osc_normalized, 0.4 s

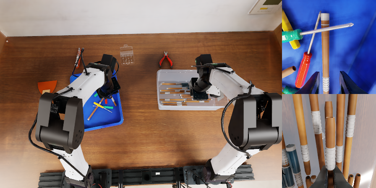R 351 -242 37, 2 0 -100, -100 4 -2, 8. L 373 164 32, 6 0 -100, 46 -89 3, 24. Camera 67 30 794, 37 -2 -93, -3 -100 1

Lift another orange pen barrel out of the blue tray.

[-0.009, -0.001, -0.025, -0.001, 0.024, 0.000, 1.00, -0.012, 0.001, -0.026, 0.011, 0.012, 0.002, 0.50]
